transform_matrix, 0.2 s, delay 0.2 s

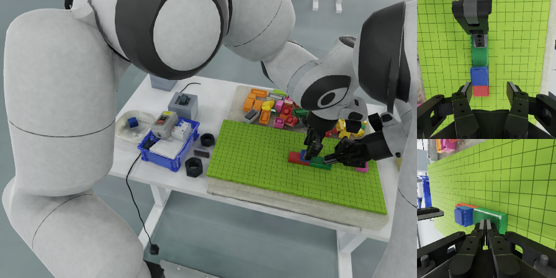R 464 -222 44, -1 72 -69, 2 -69 -72, 1. L 449 -146 87, 0 1 -100, -100 -1 0, 50. Camera -115 2 679, 65 18 -74, 26 -96 0
right matrix: 1.000 0.017 -0.007 0.464 0.017 -0.690 0.724 -0.222 0.008 -0.724 -0.690 0.044; gripper: 0.001
left matrix: 0.010 -1.000 0.002 0.449 -1.000 -0.010 0.013 -0.146 -0.013 -0.002 -1.000 0.087; gripper: 0.050

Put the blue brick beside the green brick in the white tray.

right matrix: 1.000 0.008 -0.013 0.463 0.015 -0.706 0.708 -0.223 -0.003 -0.708 -0.706 0.033; gripper: 0.000
left matrix: 0.027 -1.000 -0.002 0.463 -1.000 -0.027 -0.003 -0.153 0.003 0.002 -1.000 0.081
